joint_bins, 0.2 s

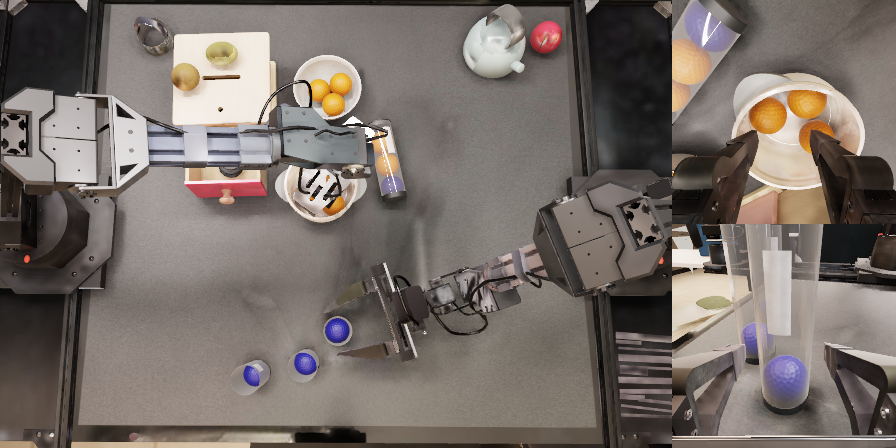R joints 18 38 43 -1 -75 0, -160 4 45, -31 94 -10, 95 31 -1, 63. L joints 6 29 -8 8 77 -140, 76 17 62, 10 14 -98, -82 57 0, 45. Camera -155 9 943, 18 0 -98, 0 -100 0

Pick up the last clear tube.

128 128 128 128 128 128 255 128 128 128 128 128 128 181
